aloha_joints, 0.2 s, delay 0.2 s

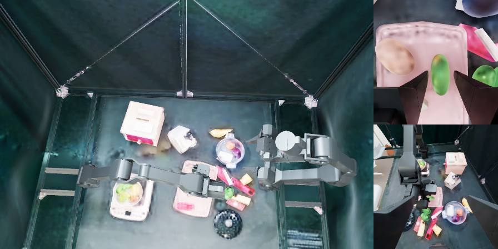R joints 2 42 86 -83 2 2, 23 -239 345, 12 76 -64, 99 -17 -1, 86. L joints -16 133 109 -58 -19 -83, -9 -103 26, 30 -17 -94, -24 -97 10, 42. Camera -272 -47 1349, 37 1 -93, 2 -100 -1
[-0.279, 2.323, 1.894, -1.004, -0.328, -1.450, 0.49, 0.033, 0.727, 1.493, -1.455, 0.034, 0.043, 1.00]

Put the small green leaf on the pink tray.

[-0.279, 2.267, 2.004, -1.170, -0.328, -1.454, 0.49, 0.033, 0.727, 1.493, -1.455, 0.034, 0.043, 1.00]
